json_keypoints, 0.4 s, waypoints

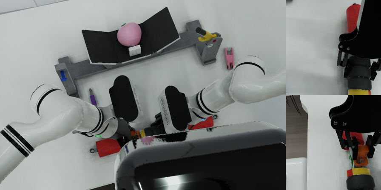R 250 -29 27, 2 50 -87, 100 -4 0, 41. L 255 40 53, 1 -39 -92, -100 -5 1, 17. Camera 16 71 922, 36 -9 -93, -24 -97 0
{"right": {"points": [247.1, -88.4, 131.4, 219.4, -27.4, 27.2, 280.7, -29.9, 27.5]}, "left": {"points": [254.1, 86.5, 163.3, 236.2, 39.1, 52.9, 273.5, 41.1, 52.3]}}

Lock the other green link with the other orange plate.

{"right": {"points": [248.5, -88.7, 131.3, 240.9, -28.6, 27.3, 260.9, -29.3, 27.3]}, "left": {"points": [253.7, 86.5, 159.4, 244.6, 39.7, 48.8, 264.5, 40.8, 48.5]}}
